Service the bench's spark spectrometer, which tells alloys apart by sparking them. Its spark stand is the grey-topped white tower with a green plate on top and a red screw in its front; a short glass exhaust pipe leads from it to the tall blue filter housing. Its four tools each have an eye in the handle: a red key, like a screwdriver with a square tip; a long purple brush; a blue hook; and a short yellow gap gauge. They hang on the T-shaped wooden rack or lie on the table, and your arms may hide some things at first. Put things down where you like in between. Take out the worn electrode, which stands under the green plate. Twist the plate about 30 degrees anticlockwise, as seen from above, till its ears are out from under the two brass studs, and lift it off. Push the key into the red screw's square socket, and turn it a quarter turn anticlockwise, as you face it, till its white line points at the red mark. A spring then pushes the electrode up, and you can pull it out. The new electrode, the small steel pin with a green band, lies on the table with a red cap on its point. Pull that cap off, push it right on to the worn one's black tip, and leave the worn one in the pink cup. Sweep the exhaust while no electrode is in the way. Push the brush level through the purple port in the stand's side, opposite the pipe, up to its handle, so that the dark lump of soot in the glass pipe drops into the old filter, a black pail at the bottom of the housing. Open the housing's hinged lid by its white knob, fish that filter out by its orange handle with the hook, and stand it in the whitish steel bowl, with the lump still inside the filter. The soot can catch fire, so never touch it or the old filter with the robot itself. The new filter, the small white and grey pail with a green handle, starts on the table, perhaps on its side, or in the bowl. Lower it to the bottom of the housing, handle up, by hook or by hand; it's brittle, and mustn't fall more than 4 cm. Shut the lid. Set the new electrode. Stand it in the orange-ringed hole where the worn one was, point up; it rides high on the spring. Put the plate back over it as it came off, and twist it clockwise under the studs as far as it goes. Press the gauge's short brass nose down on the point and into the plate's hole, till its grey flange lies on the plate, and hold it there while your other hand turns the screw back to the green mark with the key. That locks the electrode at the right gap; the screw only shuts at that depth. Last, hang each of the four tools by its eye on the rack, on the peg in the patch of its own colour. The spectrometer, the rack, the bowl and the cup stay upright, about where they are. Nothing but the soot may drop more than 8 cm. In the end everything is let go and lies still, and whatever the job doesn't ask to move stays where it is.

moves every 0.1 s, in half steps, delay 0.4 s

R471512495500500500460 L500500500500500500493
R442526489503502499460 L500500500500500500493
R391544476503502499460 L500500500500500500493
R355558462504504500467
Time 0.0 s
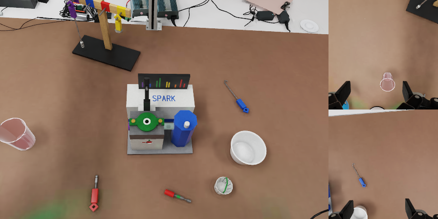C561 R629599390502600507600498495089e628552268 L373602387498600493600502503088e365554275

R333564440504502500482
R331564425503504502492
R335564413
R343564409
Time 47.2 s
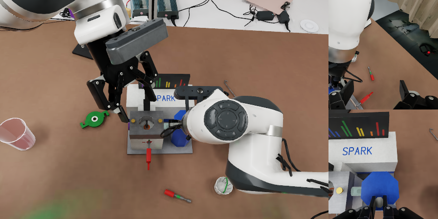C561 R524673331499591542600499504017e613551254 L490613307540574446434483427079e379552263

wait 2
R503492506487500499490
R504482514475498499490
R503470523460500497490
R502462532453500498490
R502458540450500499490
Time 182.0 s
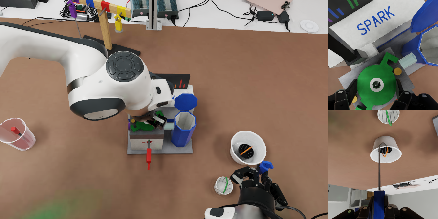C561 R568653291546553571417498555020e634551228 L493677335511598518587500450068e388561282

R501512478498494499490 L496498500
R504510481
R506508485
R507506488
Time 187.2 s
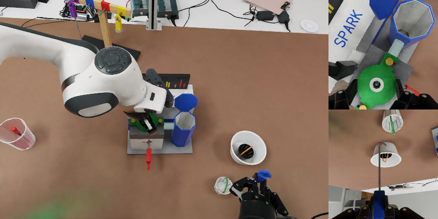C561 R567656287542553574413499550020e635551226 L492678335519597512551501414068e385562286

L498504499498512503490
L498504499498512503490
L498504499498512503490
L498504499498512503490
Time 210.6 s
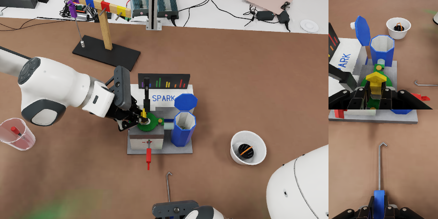C561 R514714271500588547600495509020e586563265 L491668334574567507511499401021e357572304

L520480514503502495490
L520480514503502495490
L520480514503502495490
L520480514503502495490
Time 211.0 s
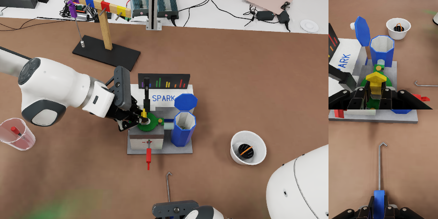C561 R513714270500588547600496509020e586563266 L491668334574567507511499401021e357572304

L520480514503502495490
L519482511503502495490
L516488505
L512494500
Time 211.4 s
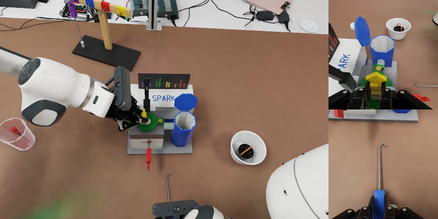C561 R513714270500588547600496508020e586563266 L492668334574566508511499401021e357572304

L505498499
L504500498
L503500499
hold
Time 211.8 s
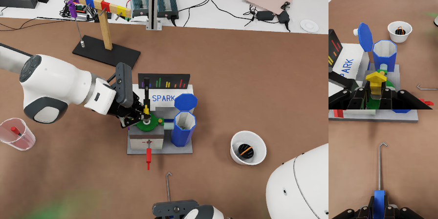C561 R513714270500588547600496508020e586563266 L494666336575565509510501401021e357573304

R498500499500500500526
R498500499500500500526
R498500499500500500526
R498500499500500500515
hold
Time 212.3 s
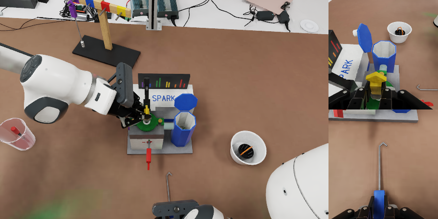C561 R513714270500588547600496508020e586563266 L494666335575565508510501401021e357573304

hold
hold
hold
hold
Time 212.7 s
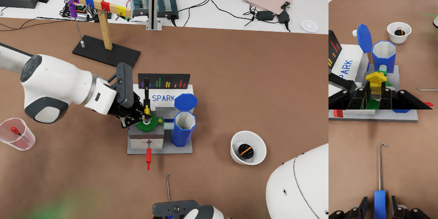C561 R514714270500589547600496508046e586563266 L494666335576565508510500401021e357573305

hold
hold
hold
hold
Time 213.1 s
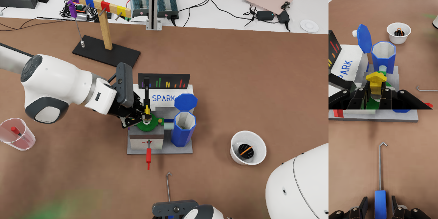C561 R513714270500589546600496508046e586563265 L494666335576564508510500401021e357574305

hold
R509466492
R518432485499500497500
R513382489494498499500
R508336507489494503500
R516320537488494505500
R528324563491494504500
R539336576491496504500
R538346573487496502500
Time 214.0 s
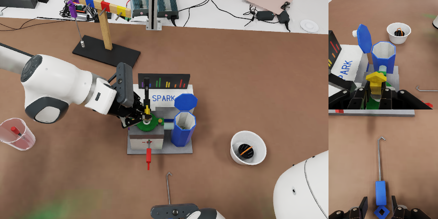C561 R513708265503592540600494505046e590561263 L494666335576564508510500401021e357574305

R538342587481498501500
R537336600475498499500
R528338618469500498500
R516342627463500499500
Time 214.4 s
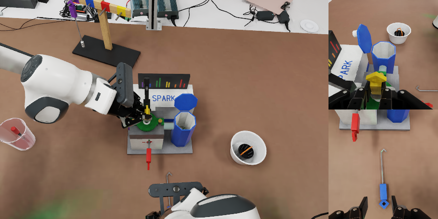C561 R512684269503596527600496506046e608551248 L494666335576564508510500401021e357574305

R513360637461500500500
R512374646459500499500
R511400659457500498500
R506424668455500497500
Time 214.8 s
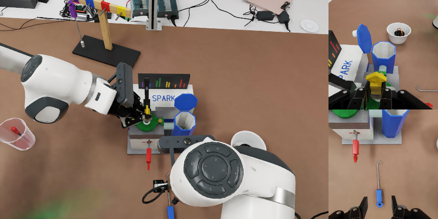C561 R516659286503599510600497505046e619549240 L494666335576564508510500401021e357574305

R502456679454500496500
R499480689453500498500
R497508688453500498500
R498528686455500497500
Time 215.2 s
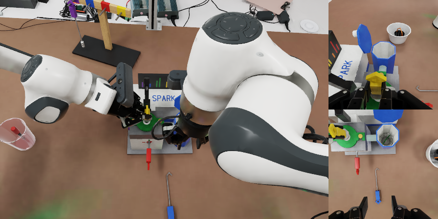C561 R519642305502600493600498504046e618550248 L494666335576564508510500401021e357574305

R498548670457500498500
R498558654462500498500
R498582624463500499500
R499600601466500499500
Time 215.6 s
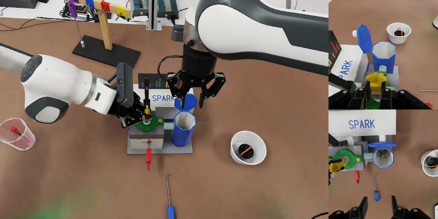C561 R522639334503595469600498503046e606558273 L494666335576564508510500401021e357574305

R498594552479500500500
R497578512492500502500
R499548486
R502522476
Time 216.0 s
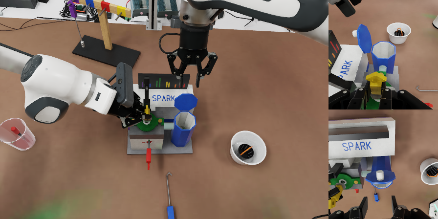C561 R523649352503589454600497502046e598573295 L494666335576564508510500401021e357574305

R509506480504496500500
R516500484503494502500
R519496490503494502500
R519494495
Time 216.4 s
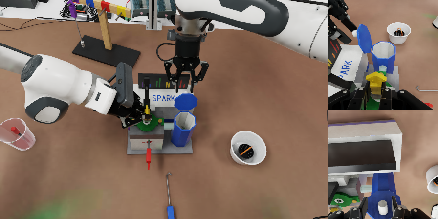C561 R521665355502585447600498502046e594584304 L494666335576564508510500401021e357574305

R518494497
R518492497
R518492497
R518492497
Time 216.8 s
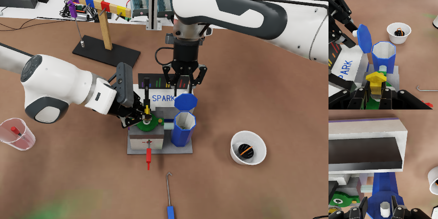C561 R520666354503585447600499503046e594583303 L494666335576564508510500401021e357573305

R518492497
R518492497
R518492497
R518496497
R513502498
R507506500
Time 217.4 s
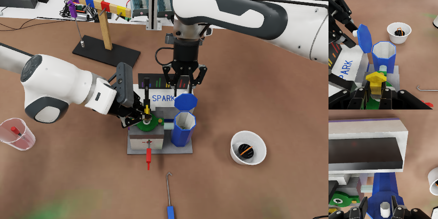C561 R521665354502585447600500504046e595582302 L494666336576565508510500401021e357573305

R504508500
R504508500
R503508502
R503506502
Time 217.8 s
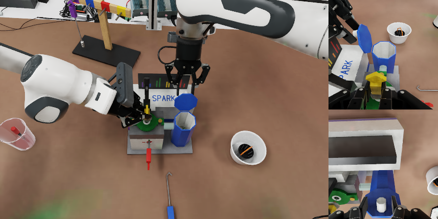C561 R522664353502585448600500504046e596580301 L494666336576565508510500401021e357573305

R503506502
R503506502
R503506502
R503506502
R503506502
R503506502
R503504502
R502504504
R502502504
R501502503
R501502503501500498460
R501502503501500498460
